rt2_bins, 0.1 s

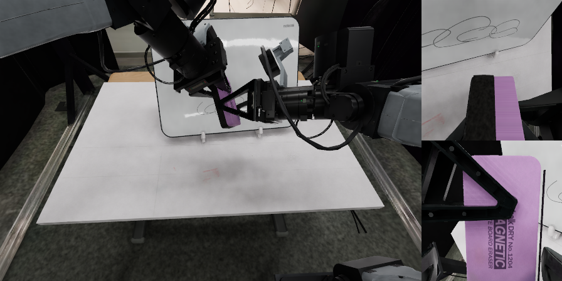R 314 -131 194, 34 87 -36, 55 -49 -68, 81. L 355 -107 203, 22 -56 -80, -10 -83 55, 27. Camera 28 -69 462, 60 -4 -80, -4 -100 2

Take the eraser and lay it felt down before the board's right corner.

0 128 129 127 128 128 128 57 128 128 128 128 128 128 200
